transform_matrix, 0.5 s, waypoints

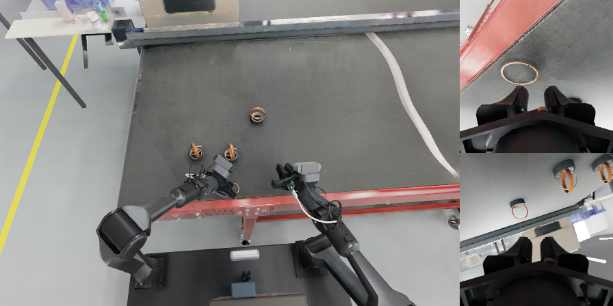R 245 -208 175, 88 26 -39, -13 93 33, 10. L 274 -13 41, 38 -41 -83, 72 70 -2, 20. Camera -96 -6 936, 48 -3 -87, -11 -99 -2
right matrix: -0.453 -0.132 0.882 0.245 0.243 0.933 0.264 -0.208 -0.858 0.334 -0.391 0.175; gripper: 0.010
left matrix: -0.585 0.717 0.380 0.274 0.586 0.697 -0.413 -0.013 -0.560 -0.019 -0.828 0.041; gripper: 0.020

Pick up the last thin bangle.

right matrix: -0.453 -0.132 0.881 0.245 0.243 0.933 0.264 -0.209 -0.858 0.334 -0.391 0.175; gripper: 0.009
left matrix: -0.549 0.735 0.398 0.279 0.601 0.678 -0.423 -0.017 -0.581 0.007 -0.814 0.038
